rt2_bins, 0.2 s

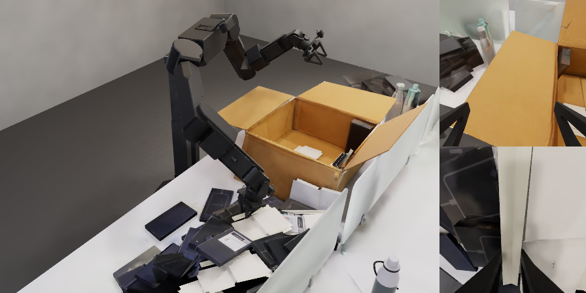R 470 -459 113, -23 -6 -97, 83 -54 -16, 21. L 543 443 387, 85 0 -53, -1 -100 -1, 99. Base. Camera 839 -1622 1249, -31 76 -56, 93 38 0

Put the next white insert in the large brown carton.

0 131 131 139 127 130 129 213 128 128 128 128 128 128 2 128 128 128
